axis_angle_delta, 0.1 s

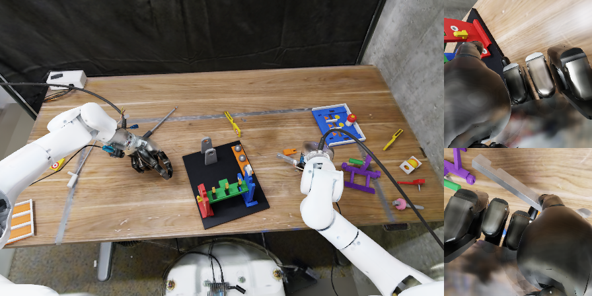R 475 -262 81, 10 4 -99, -78 63 -6, 8, tips -13 -156 235, -14 -172 236, 3 -143 142, 23 -147 143, 40 -148 124. L 463 165 95, -76 -44 -48, 55 -4 -83, 35, tips -45 144 233, -44 188 232, -19 151 138, 1 153 133, 18 163 120. Camera 34 36 875, 55 -5 -83, -10 -100 0

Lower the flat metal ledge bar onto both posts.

right position: 1.2 1.8 5.6; rotation: 0.30 -0.53 0.79 4.9; gripper: 0.0; thumb: 0.0 0.0 0.0; middle: 0.0 0.0 0.0
left position: 0.0 0.0 0.0; gripper: 3.7; thumb: 0.0 0.0 0.0; index: 0.0 0.0 0.0; middle: 0.0 0.0 0.0
